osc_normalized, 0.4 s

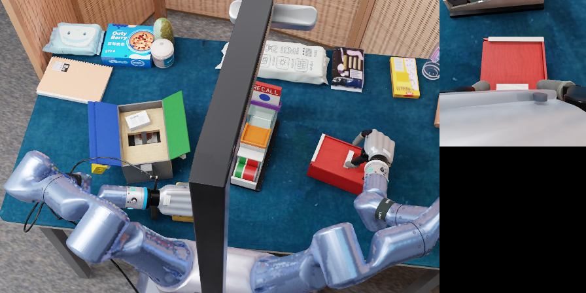R 427 -309 125, 18 61 -77, 96 -27 1, 55, tips -23 69 136, -29 142 136, -29 83 76, -47 87 73, -63 88 64. L 257 140 24, 28 -3 -96, -10 -100 0, 58, tips 33 70 137, 38 147 134, 36 85 76, 53 87 71, 71 91 66. Camera -339 -48 1463, 48 7 -87, 15 -99 0

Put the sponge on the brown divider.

[0.000, 0.000, 0.000, 0.000, 0.000, 0.000, -0.22, 0.000, 0.000, 0.000, 0.000, 0.000, 0.000, 0.000, 0.000, 0.000, 0.000, 0.000, 0.000, 0.000, 0.000, 0.000, -0.003, 0.005, 0.175, 0.000, 0.000, 0.000, -0.03, 0.000, 0.000, 0.000, 0.000, 0.000, 0.000, 0.000, 0.000, 0.000, 0.000, 0.000, 0.000, 0.000, 0.000, 0.000]
